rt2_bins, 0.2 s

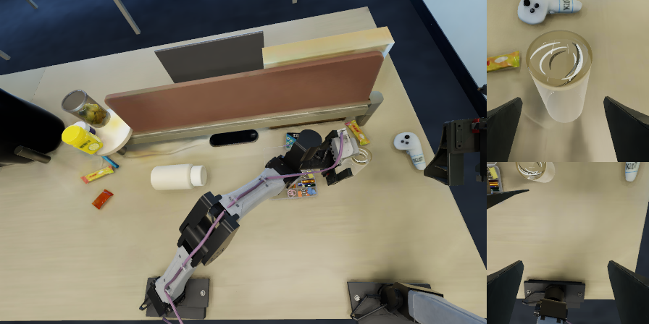R 273 -348 315, 46 3 -89, 4 -100 -2, 87. L 377 -243 98, 9 -96 -25, -100 -9 -1, 86. Camera 149 -11 715, 37 14 -92, -1 -99 -15

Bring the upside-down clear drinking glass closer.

0 128 128 128 128 128 128 1 129 118 123 127 128 129 0
